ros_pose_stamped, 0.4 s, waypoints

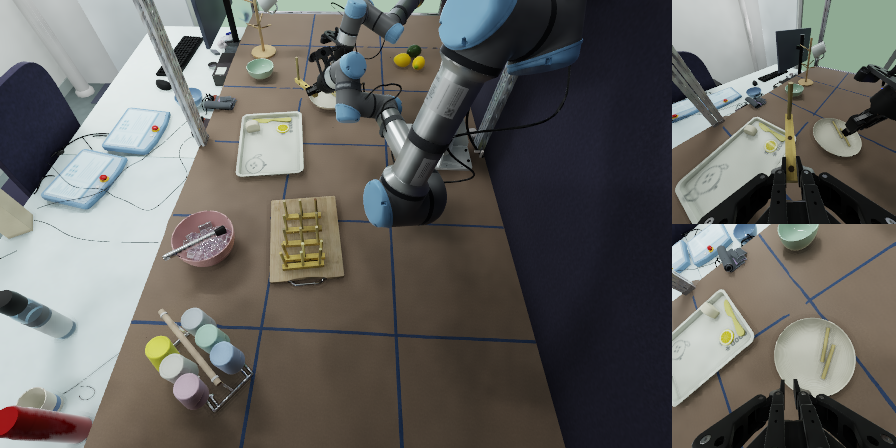R 428 -251 138, 27 8 -96, -50 -84 -22, 16. L 494 -23 247, 47 -58 -66, -77 -63 0, 18. Camera 357 1109 1015, 3 -57 -82, -100 -4 -1
right_pose: {position: {x: 0.4284, y: -0.2512, z: 0.1376}, orientation: {x: -0.951, y: 0.273, z: -0.121, w: 0.079}}
right_gripper: {position: 0.0163}
left_pose: {position: {x: 0.4942, y: -0.0228, z: 0.2474}, orientation: {x: 0.824, y: -0.392, z: 0.370, w: 0.175}}
left_gripper: {position: 0.0178}

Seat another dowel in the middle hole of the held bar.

right_pose: {position: {x: 0.4085, y: -0.2682, z: 0.1073}, orientation: {x: -0.922, y: 0.388, z: -0.001, w: -0.001}}
right_gripper: {position: 0.0157}
left_pose: {position: {x: 0.4942, y: -0.0228, z: 0.2475}, orientation: {x: 0.824, y: -0.391, z: 0.370, w: 0.175}}
left_gripper: {position: 0.0002}
